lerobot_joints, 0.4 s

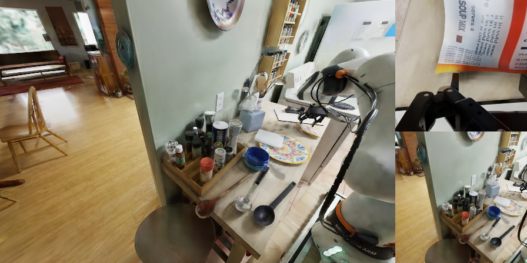R joints -44 53 -21 -80 26 137 -19, 375 -668 14, 7 -13 -99, 82 57 -2, 72. Camera 108 482 568, 66 -49 -57, -59 -81 0
{"j1.pos": -44.4, "j2.pos": 53.0, "j3.pos": -21.0, "j4.pos": -79.7, "j5.pos": 25.8, "j6.pos": 137.0, "j7.pos": -19.2, "grip.pos": 81}

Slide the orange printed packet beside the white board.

{"j1.pos": -45.3, "j2.pos": 53.6, "j3.pos": -20.4, "j4.pos": -79.0, "j5.pos": 27.1, "j6.pos": 138.3, "j7.pos": -19.5, "grip.pos": 82}
